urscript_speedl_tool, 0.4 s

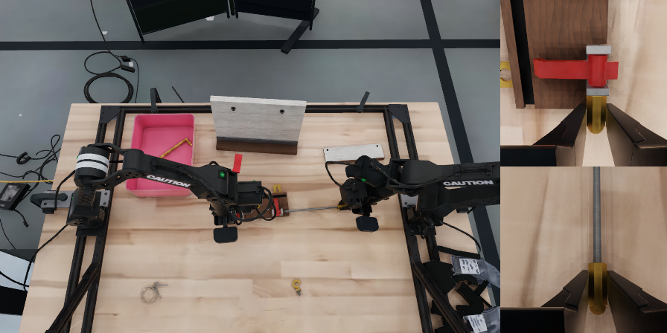R 257 1007 336, -50 87 -5, -8 1 100, 13. L -71 1006 309, 5 100 1, 8 0 -100, 13. Camera 1041, -1 91 41, 100 1 0

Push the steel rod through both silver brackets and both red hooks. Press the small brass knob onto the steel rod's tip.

speedl(in_tool([0.023, 0.002, 0.012, 0.00, 0.00, 0.01]), a=5) # right
rq_move(255) # right
speedl(in_tool([0.000, 0.000, 0.000, 0.00, 0.00, 0.00]), a=5) # left
rq_move(255) # left
